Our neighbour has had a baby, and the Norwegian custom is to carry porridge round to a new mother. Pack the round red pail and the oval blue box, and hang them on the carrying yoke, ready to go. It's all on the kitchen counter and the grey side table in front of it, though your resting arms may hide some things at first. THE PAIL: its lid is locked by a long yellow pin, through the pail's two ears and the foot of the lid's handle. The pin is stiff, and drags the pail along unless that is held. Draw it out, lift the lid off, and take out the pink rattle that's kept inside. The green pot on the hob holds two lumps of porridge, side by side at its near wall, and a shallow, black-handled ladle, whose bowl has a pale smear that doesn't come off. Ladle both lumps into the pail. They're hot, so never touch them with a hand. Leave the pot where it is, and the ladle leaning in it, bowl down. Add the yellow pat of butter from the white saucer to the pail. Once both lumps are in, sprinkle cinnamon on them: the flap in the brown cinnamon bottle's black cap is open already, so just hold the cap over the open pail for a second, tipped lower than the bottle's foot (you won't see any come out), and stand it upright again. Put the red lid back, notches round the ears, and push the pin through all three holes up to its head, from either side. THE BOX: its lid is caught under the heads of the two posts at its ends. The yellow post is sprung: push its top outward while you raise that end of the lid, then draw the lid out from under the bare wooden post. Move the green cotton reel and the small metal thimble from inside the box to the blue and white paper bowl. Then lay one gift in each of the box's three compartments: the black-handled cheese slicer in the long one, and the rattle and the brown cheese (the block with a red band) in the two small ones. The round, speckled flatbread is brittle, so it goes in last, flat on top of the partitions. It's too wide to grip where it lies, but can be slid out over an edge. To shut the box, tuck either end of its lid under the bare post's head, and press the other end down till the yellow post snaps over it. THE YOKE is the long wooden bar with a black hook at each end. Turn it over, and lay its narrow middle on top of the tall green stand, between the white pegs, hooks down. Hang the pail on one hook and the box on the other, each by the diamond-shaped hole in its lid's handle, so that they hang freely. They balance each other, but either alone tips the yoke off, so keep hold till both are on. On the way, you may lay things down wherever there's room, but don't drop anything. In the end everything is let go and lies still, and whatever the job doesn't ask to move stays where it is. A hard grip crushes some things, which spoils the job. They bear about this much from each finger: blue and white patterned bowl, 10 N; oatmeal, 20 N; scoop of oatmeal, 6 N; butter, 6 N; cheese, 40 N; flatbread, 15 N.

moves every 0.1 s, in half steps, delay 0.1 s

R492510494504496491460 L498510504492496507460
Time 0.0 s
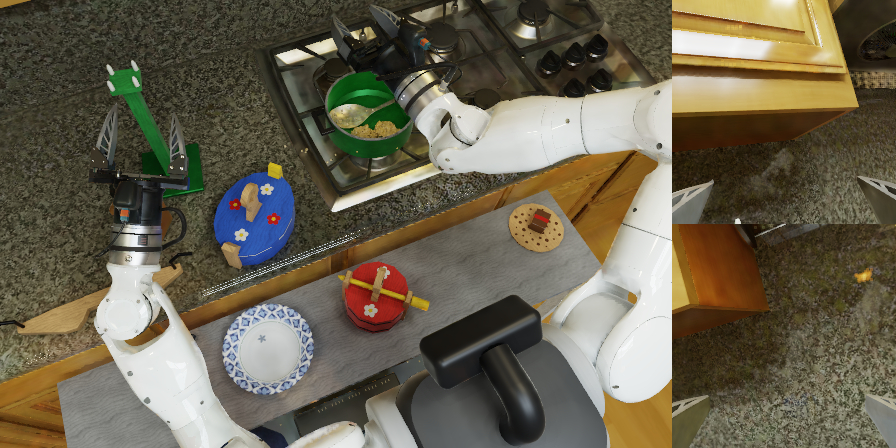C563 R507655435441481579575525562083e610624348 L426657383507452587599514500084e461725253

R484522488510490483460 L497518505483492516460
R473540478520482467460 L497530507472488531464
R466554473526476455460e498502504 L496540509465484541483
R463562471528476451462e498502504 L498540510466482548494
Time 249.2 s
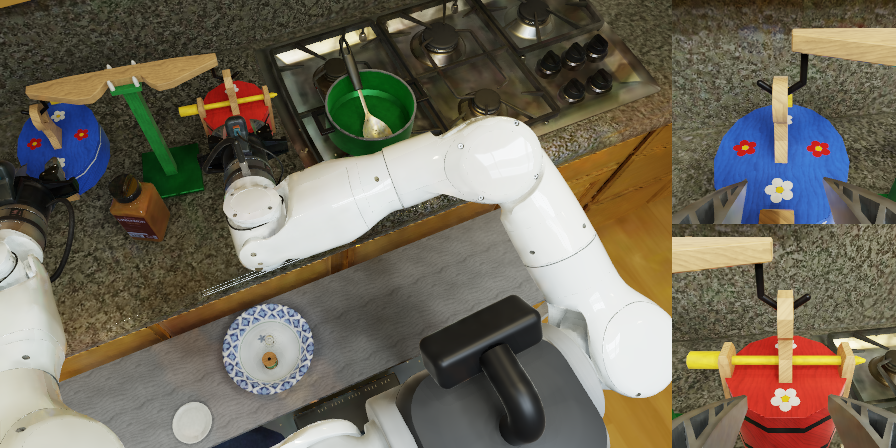C563 R456682395476537590596500526043e548631341 L374682375473538588595499530044e441623248

hold
hold
hold
hold
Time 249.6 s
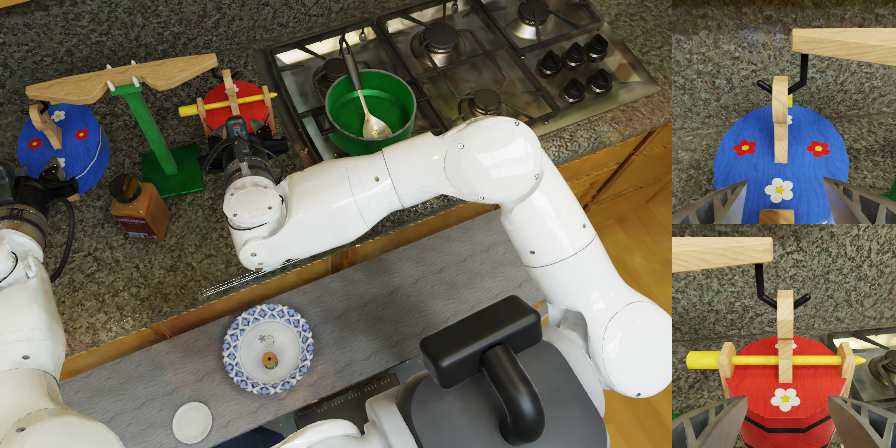C563 R456682395476537590596500526043e548631341 L374682375473538588595499530044e441623248

done
